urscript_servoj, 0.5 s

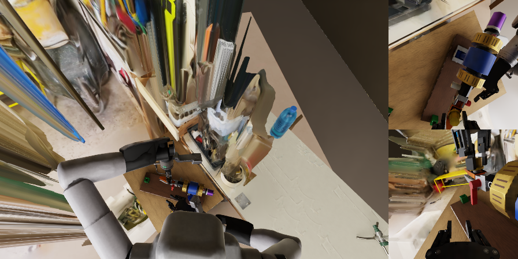R joints 14 35 -83 -99 41 -20 -8, 256 133 25, 46 88 -13, 82 -48 -33, 28. L joints -114 36 124 -107 -67 64 -42, 338 140 127, -15 2 -99, -96 -22 14, 33. Camera 37 12 1202, 47 2 -88, 5 -100 1
servoj([0.2462, 0.6134, -1.4482, -1.7329, 0.7097, -0.3526, -0.1452]) # right
rq_move(155) # right
servoj([-1.9851, 0.6334, 2.1690, -1.8725, -1.1689, 1.1141, -0.7325]) # left
rq_move(136) # left

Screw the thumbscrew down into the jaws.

servoj([-2.0170, 0.6103, 2.2049, -1.8699, -1.4051, 1.1550, -0.5392]) # left
rq_move(255) # left
